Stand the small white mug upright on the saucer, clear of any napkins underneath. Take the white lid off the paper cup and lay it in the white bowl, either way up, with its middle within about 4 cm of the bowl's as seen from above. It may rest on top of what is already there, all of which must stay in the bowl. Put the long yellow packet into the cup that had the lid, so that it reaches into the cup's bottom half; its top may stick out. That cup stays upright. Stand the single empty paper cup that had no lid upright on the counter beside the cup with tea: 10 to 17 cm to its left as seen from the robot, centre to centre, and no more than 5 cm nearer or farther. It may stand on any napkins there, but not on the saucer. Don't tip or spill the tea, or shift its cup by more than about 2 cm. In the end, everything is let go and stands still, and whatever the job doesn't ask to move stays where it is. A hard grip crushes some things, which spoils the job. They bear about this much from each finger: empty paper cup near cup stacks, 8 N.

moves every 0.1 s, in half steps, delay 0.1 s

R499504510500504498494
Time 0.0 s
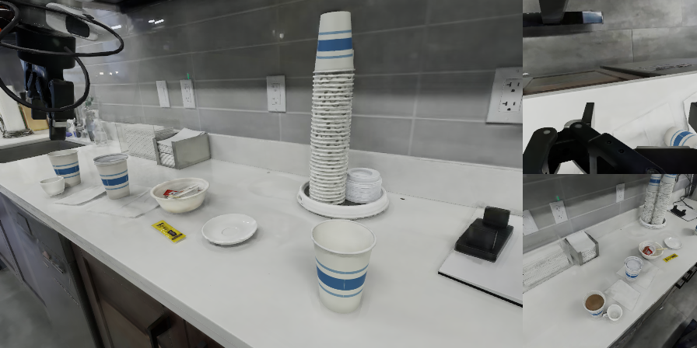C519 R403522380466594508429469563088e347440286

R497508520500510498494
R496522548500524494500
R491532574501538490505
R487548606500554485505
R483556624498568483500
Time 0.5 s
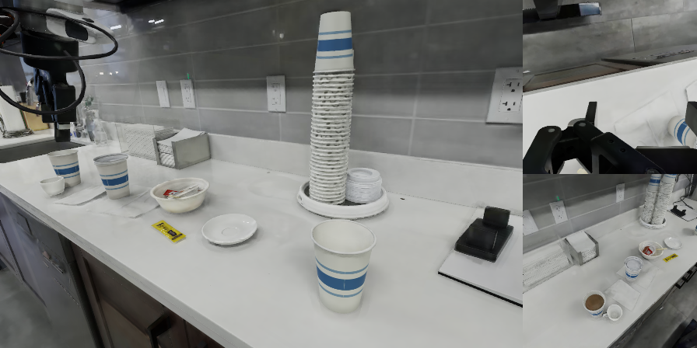C519 R402525389472595512437472573087e347439289

R484560628495578480500
R486562627493584480500
R490558619490586481500
R494554614490588483500
R499552611487590484500
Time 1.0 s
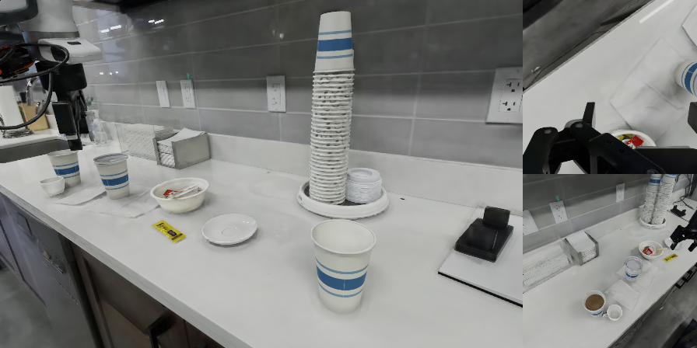C519 R398535409491598517472481594087e347437299

R504548613486588484500
R505548619483588485500
R503548627482588489500
R502548630481586493500
R502548630483582496500
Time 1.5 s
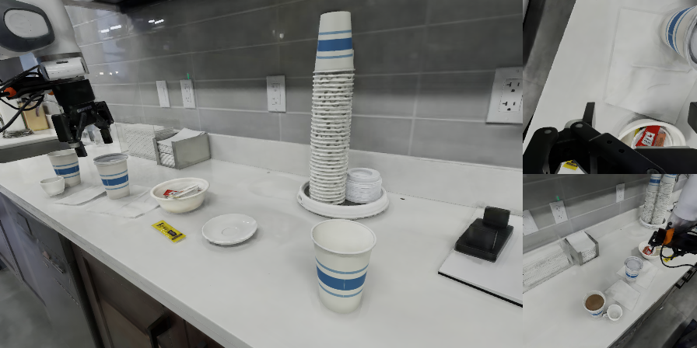C519 R396544427510599507524491597087e352435318

R502544614484572500500
R503538602485562502500
R505528578488546505500
R504518557491534504500
R501508535493520502500
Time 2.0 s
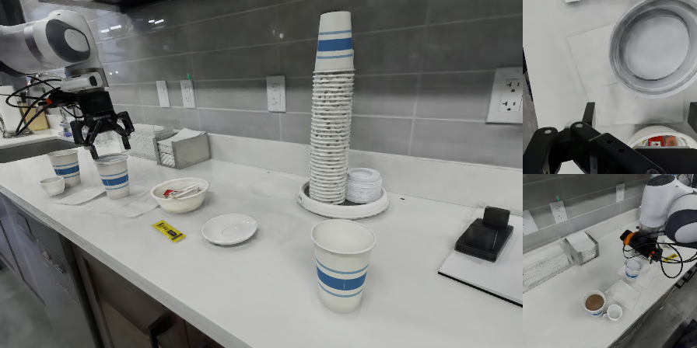C519 R396552445511599494560498580087e372439338

R499498520494512500500
R498494510496506499500
R499492506
R501492502
R502492500
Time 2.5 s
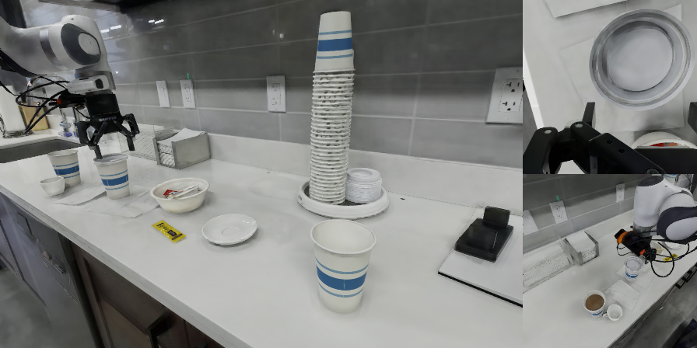C519 R395553447510599493564499577087e377441342

R501494502
hold
hold
hold
hold
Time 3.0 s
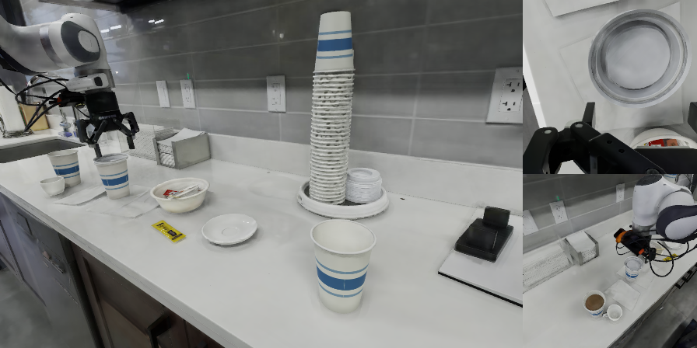C519 R395552448511599491564500577087e377441343

hold
R503510497
R504522493
R507538489
R507550487
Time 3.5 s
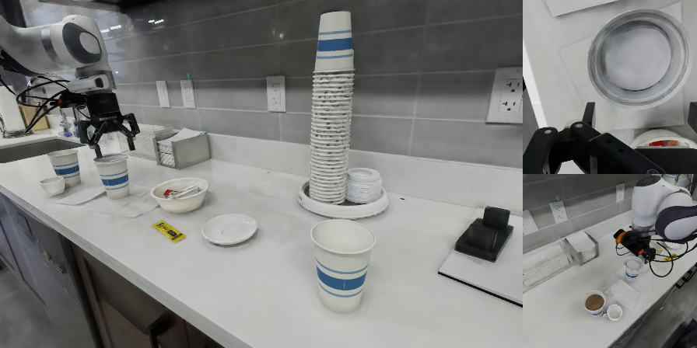C519 R396554447510599490564501577087e378442344

R501546496
R492534506
R486520513
R483510516
R485504517
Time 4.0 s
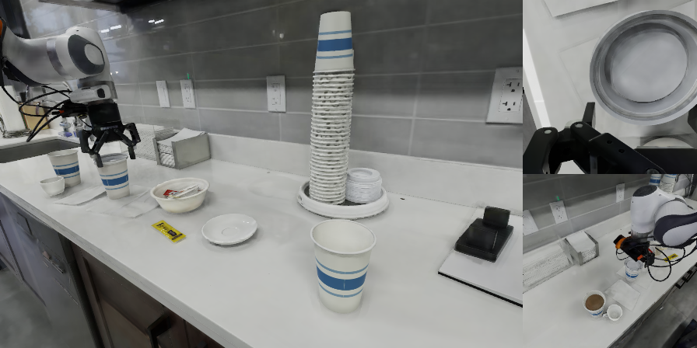C519 R394559447510599489564502577087e380443346

R489502520
R496502517
R499504512
R504504509
R504504507
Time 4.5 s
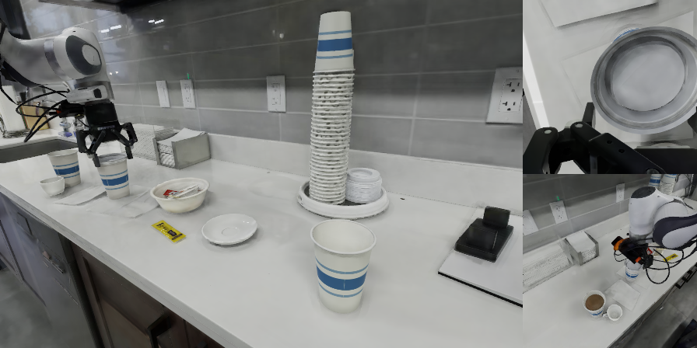C519 R392559448510599490564501577087e380443346

R504504509
R502502509
R502502507
R501502504
hold
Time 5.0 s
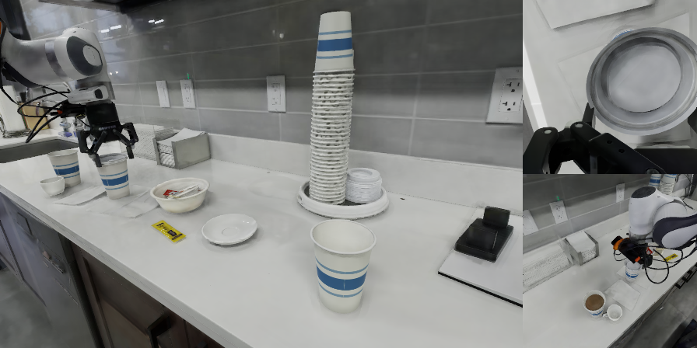C519 R393559449510599491564500576087e380443346

hold
hold
R499502496
R499502496
R499502496
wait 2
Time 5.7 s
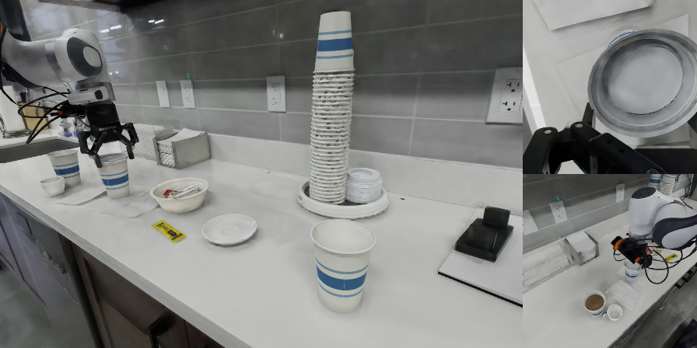C519 R393560449510599491564500577087e380443347

hold
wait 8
R502498499500500500462
R502498499500500500462
R500498498500500500465
R500500498500500500466
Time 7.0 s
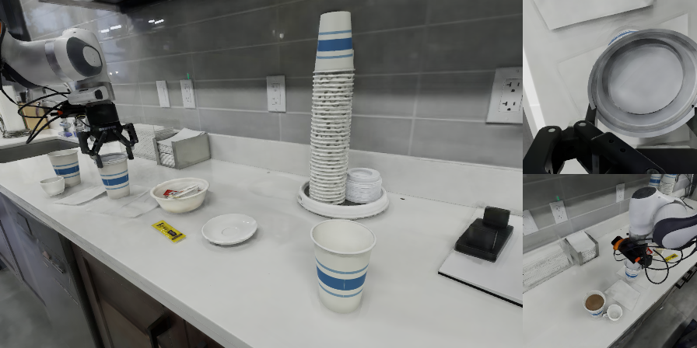C519 R393560449511599492564500577083e380443346

R500500498500500500466
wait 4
R498484501
R497468503
R502450500
R504436499
R538436481497506503490
R571442464495512503490
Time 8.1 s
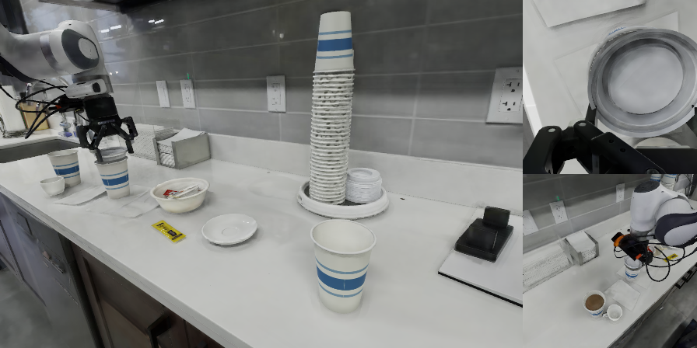C519 R394553449512599494565497576083e378441343

R615458445495520505490
R643472431495528505490
R654508424494532507490
R650538421496536507490
R634574427496536507490
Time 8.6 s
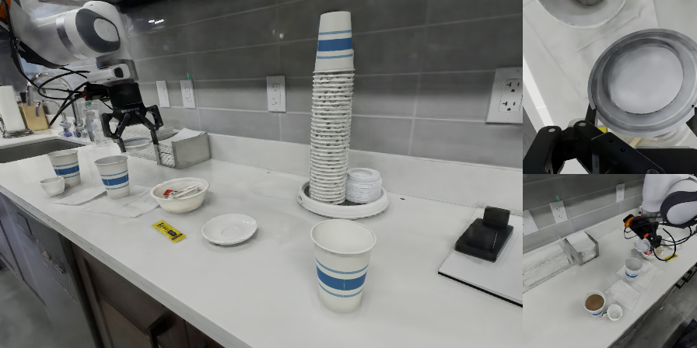C519 R419548440512599491576496565083e378440339

R619598439498534508490
R595606458500530506490
R579606473499526506490
R555584487499520504490
R538564497498514501490
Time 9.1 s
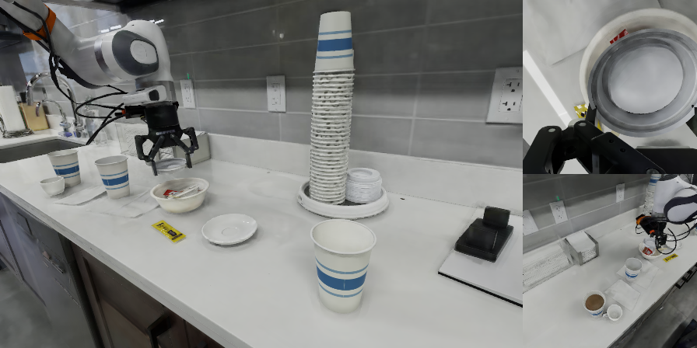C519 R442564426507599489587499549083e386442340

R521540505498508500490
R510522511
R505514514
R505510514
R505510514
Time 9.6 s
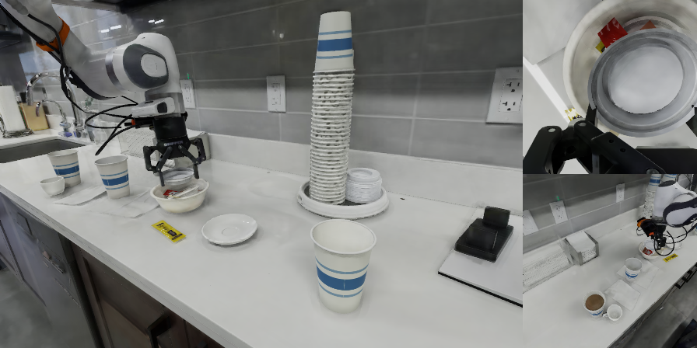C519 R444567425507599488589499546083e390444341

R503510513
R503510513
R499510512
R498508508
R499504504
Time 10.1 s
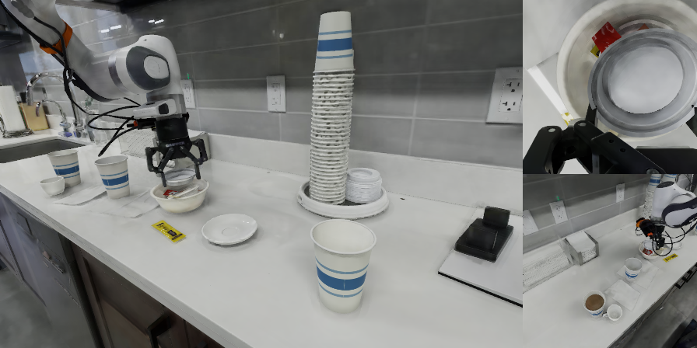C519 R444568427507599488589499545083e391445342

hold
R499496496
R498494493
R498496493
R498496493
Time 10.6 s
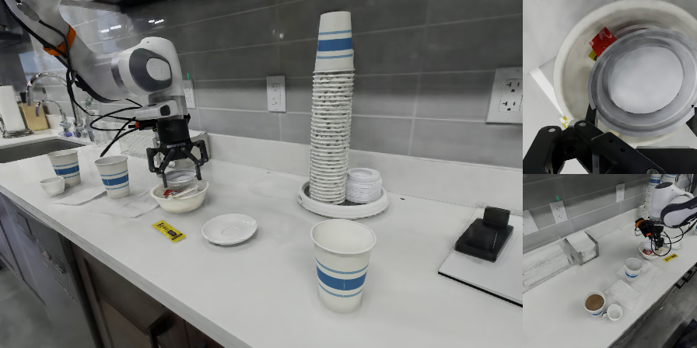C519 R444569428507599488589499545083e392446343

R497496495
R499496496
R499496498
R499496498
R499496498
R499496498
R499496498
hold
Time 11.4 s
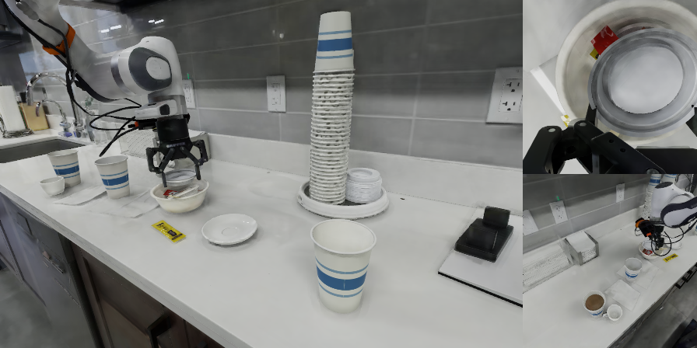C519 R444569427507599487589499545083e392445343

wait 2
R499502498
R499502498
R499514498
R500524498
R500530498
